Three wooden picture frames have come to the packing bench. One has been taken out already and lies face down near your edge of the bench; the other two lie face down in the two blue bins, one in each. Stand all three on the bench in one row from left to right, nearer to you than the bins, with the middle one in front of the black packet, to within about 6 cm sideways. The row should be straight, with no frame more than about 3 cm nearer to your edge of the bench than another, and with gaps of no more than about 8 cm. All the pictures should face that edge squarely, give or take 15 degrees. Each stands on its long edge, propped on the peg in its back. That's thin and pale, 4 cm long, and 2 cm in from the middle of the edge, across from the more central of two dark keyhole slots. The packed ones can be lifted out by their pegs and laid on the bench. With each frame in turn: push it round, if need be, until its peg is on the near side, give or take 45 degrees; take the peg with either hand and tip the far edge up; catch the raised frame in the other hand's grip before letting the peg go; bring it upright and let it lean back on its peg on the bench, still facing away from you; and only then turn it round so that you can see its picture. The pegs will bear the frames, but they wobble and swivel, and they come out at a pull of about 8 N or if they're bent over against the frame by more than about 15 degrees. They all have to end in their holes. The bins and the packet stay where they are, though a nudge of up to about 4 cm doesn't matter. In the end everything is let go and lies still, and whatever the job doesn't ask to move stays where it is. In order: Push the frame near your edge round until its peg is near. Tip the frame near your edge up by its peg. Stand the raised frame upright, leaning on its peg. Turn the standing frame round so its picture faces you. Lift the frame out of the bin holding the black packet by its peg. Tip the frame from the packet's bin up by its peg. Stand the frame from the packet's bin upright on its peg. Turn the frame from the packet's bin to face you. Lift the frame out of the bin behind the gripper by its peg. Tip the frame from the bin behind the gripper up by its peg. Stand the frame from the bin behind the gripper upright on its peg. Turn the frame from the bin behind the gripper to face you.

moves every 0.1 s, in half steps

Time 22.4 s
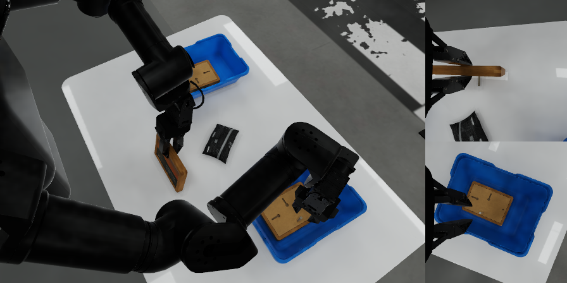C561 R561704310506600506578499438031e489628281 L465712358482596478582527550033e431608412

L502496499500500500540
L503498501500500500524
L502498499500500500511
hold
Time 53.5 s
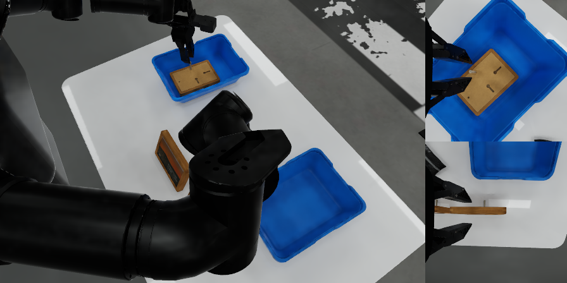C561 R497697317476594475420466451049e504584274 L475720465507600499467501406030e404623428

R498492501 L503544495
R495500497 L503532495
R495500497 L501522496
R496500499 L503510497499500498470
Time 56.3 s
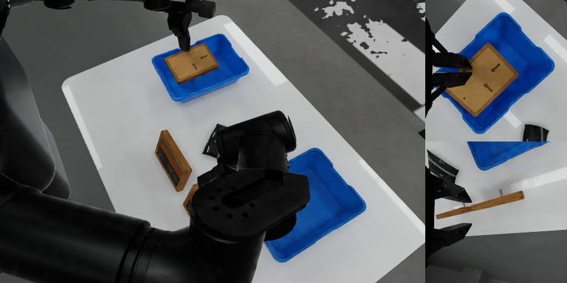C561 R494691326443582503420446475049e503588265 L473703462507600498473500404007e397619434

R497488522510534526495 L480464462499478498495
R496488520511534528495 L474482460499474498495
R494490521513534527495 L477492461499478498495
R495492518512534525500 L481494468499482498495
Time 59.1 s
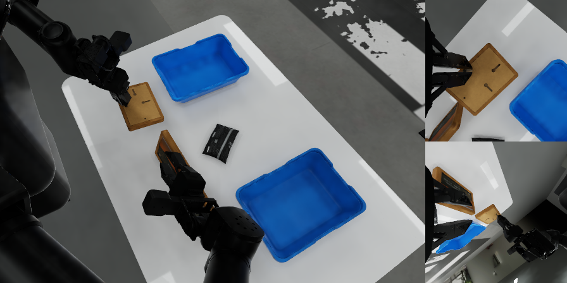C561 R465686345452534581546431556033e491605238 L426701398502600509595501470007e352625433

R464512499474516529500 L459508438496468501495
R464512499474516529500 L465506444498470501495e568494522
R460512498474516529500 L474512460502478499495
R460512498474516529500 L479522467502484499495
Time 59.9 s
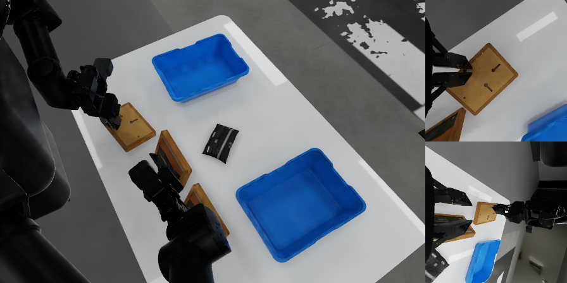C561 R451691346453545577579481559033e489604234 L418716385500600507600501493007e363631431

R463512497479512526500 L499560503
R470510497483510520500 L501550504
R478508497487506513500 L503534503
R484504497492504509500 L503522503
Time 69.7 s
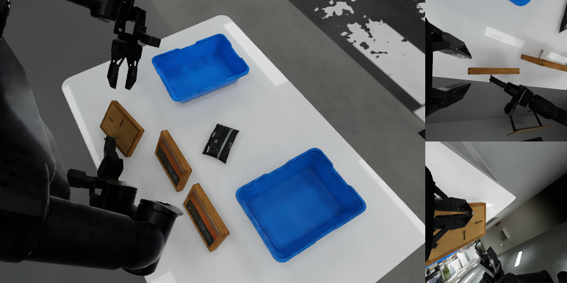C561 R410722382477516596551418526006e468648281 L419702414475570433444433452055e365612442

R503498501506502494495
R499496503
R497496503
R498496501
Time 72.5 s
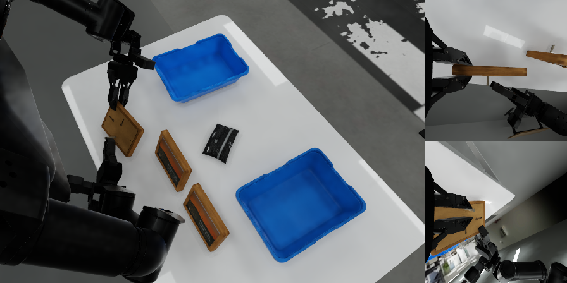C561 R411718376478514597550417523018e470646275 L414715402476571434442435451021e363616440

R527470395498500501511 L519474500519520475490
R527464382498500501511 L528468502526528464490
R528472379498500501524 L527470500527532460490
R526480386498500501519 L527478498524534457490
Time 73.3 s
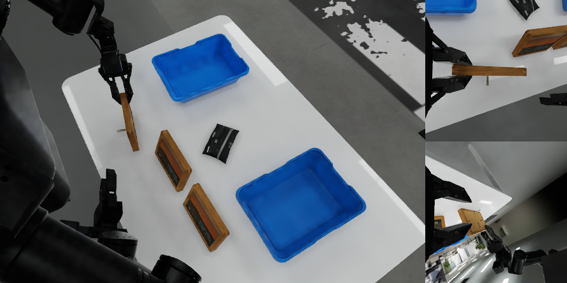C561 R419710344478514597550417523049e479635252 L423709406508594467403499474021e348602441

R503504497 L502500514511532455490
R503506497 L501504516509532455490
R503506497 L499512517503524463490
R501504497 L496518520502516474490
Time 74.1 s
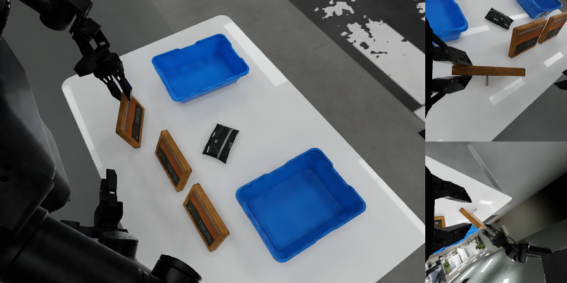C561 R419710344478514597550417523049e479635252 L424712410532589467406533497030e342598440

L500500500500500500527
L500500500500500500513
L501502491504498499500
L501502485508498498500
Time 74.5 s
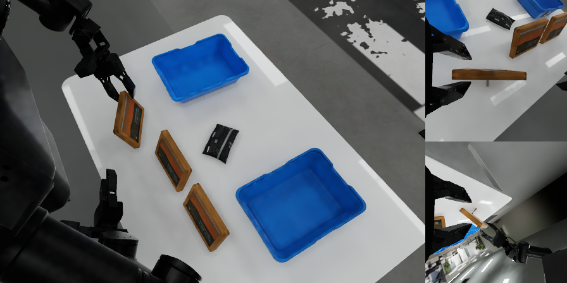C561 R419711344478514597550417523049e479635252 L424712410533589470406534497050e342598440

L497502463516496497500
L494502456522492497500
L492498437520492496493
L493500439520492496493
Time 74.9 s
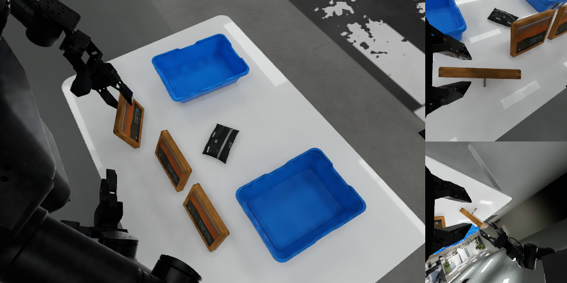C561 R419711344478514597550417523049e479635252 L423713404537592487407537497048e341598439

L495500447514496498494
L495500458508498498500
L498500482
L496500489
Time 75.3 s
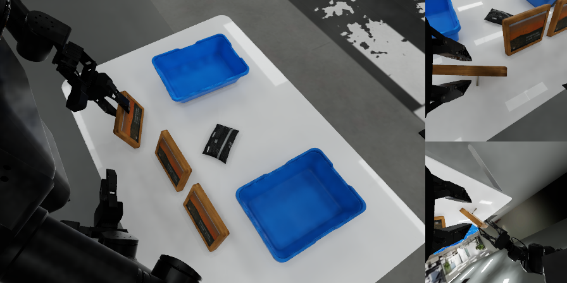C561 R419711344478514597550417523049e479635252 L423713398538592493408538498044e342602439

hold
hold
L500498500500500500460
L500498500500500500460
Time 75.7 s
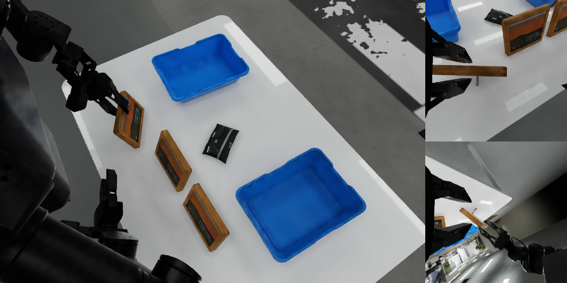C561 R419711344478514597550417523049e479635252 L423713398538592493408538498028e342602439

L500498500500500500466
L502500499500500500481
L503496501501508502481
L505492503501516502480
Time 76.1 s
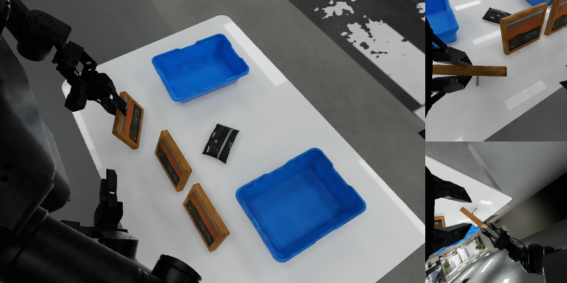C561 R419711344478514597550417523049e479635252 L422713397537593491407537502021e342602439

L512482511501532504490
L519476519504546505490
L527478525506554504490
L529486524506556506490
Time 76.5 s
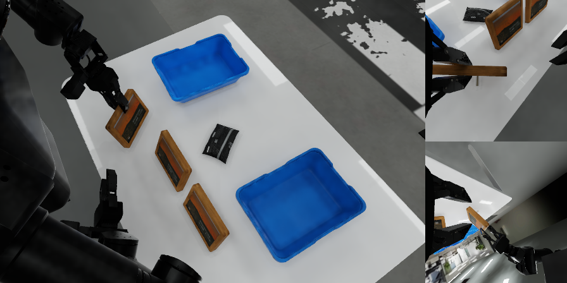C561 R419711344478514597550417523049e479635252 L424710398526595481411532533021e344600440

L530492522506558504490
L531494519506560504490
L529496518506564504490
L532494515505564503490
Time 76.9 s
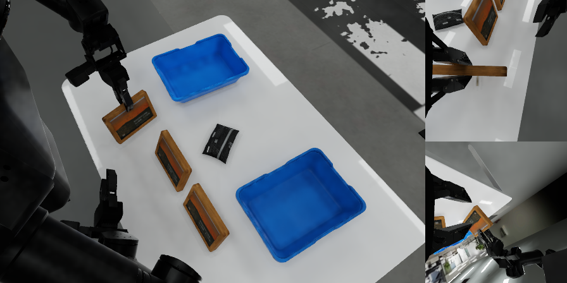C561 R419711344478514597550417523049e479635252 L427709400511596474434527571021e355606442

L528496516506564500490
L527496512506564500490e579538498
L526496508504566499490e584536492
L527496506499564498490
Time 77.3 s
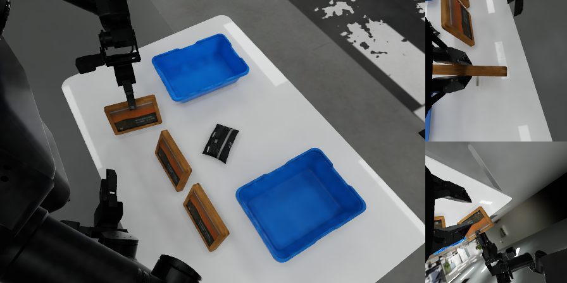C561 R419711344478514597550417523049e479635252 L431709401499597475475524594021e372613441

L521496508500564500490
L523494507500564500490
L522494503497560499490
L520494504497556499490
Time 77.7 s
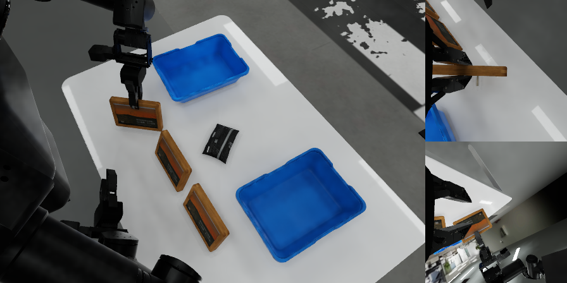C561 R419711344478514597550417523049e479635252 L434709403487597477519525595021e388615439

L518494503498552501490
L518492496496550501490e552466498
L515494495494552502490e554442506
L512496505496554501490
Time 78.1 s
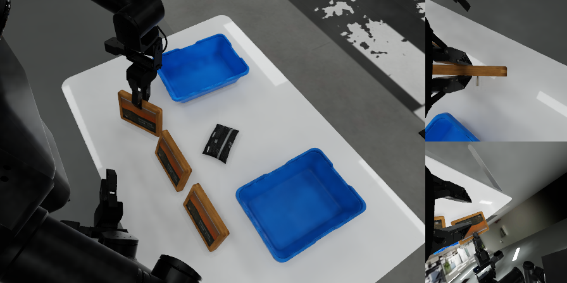C561 R419711344478514597550417523049e479635252 L438709402479596479551529581021e399610438

L509502503497558503490
L511508503497562505490
L509512501497552505490
L506514504499542504490
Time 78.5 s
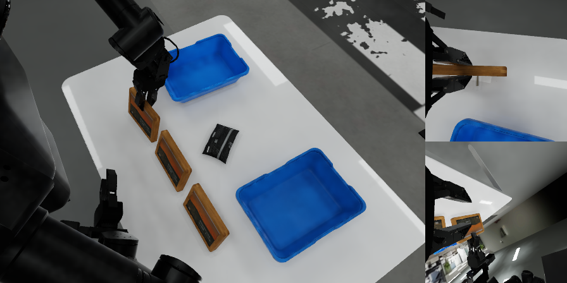C561 R419711344478514597550417523049e479635252 L440711402470594487577533555021e408602436

L502512506501524504490e529480486
L504508505503510501490e518488492
L504502507502502499530
L505498503500500500530
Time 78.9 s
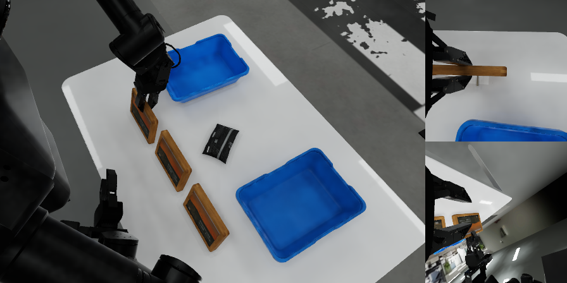C561 R419711344478514597550417523049e479635252 L440712402467594489581533548030e411600434

L505498503500498500527
L503498503502500499513
hold
hold
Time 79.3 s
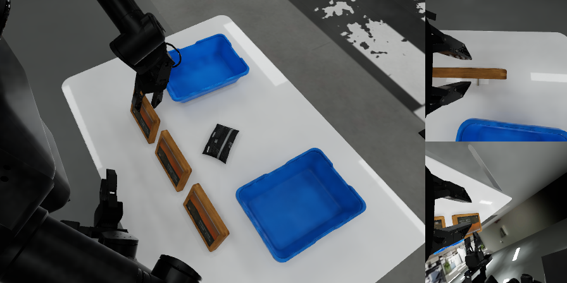C561 R419711344478514597550417523049e479635252 L441712402468594490581533549050e412599434

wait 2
L504486501
L507474502
L516446503
L518426505
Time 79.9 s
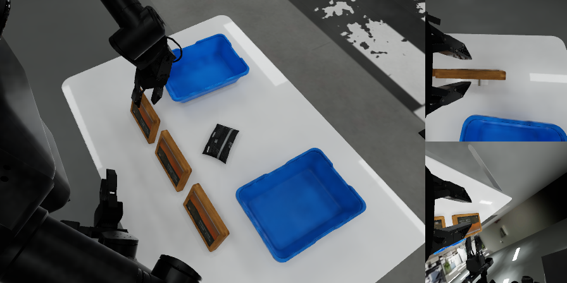C561 R419711344478514597550417523049e479635252 L442704403467594490581534549050e412595435

L521408506
L514400504
L509418503
L505440503
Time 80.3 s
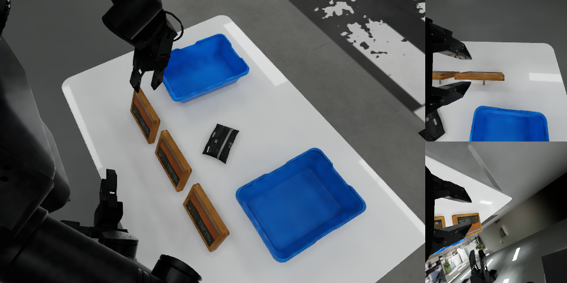C561 R419711344478514597550417523049e479635252 L444687403468594490581533549050e411585436

L498472501
L500490500
hold
hold
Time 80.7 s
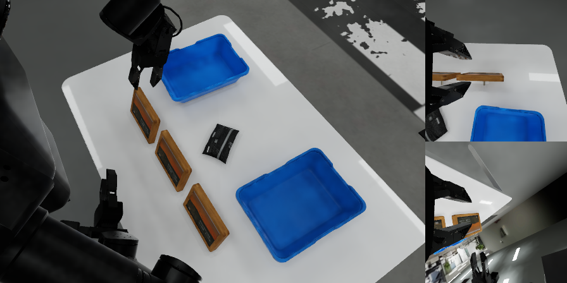C561 R419711344478514597550417524049e479635252 L444685403468594490581533549050e410583437

hold
hold
hold
hold
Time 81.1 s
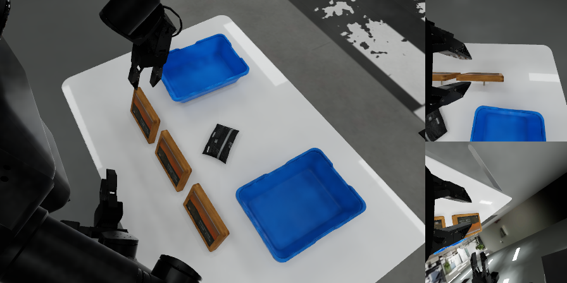C561 R419711344478514597550417524049e479635252 L444685404468594490581533549050e410583437

hold
hold
hold
hold
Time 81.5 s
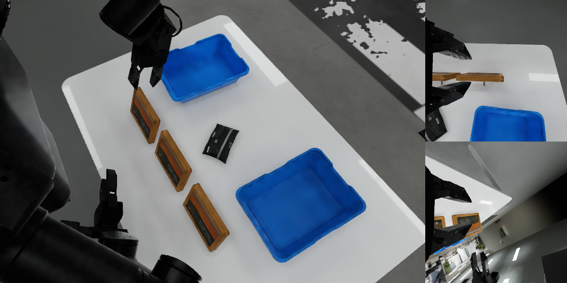C561 R419711344478514597550417524049e479635252 L444685404468594490581533549050e410583437

hold
hold
hold
hold
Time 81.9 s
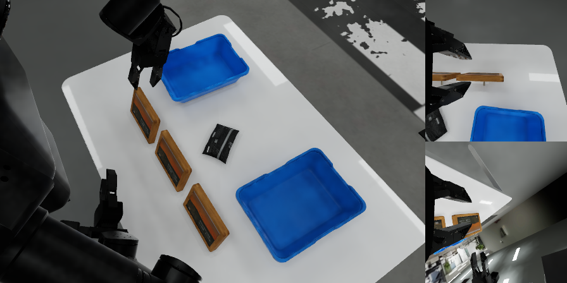C561 R419711344478514597550417524049e479635252 L444685404468594490581533549050e410583437

done
